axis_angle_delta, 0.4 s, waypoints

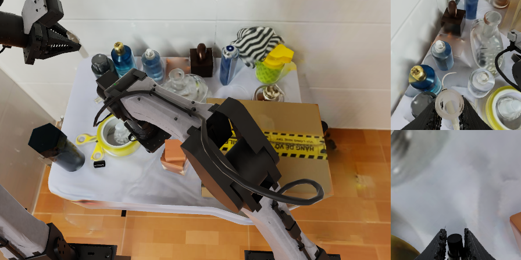R 292 82 14, 4 -6 -100, -68 -73 2, 18. L 420 236 234, 32 -71 -63, -93 -36 -7, 17. Camera 15 -42 678, 43 3 -90, 4 -100 -1

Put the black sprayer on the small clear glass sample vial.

right position: -0.3 0.1 0.0; rotation: -0.01 0.70 0.71 0.7; gripper: 0.4
left gripper: 0.3
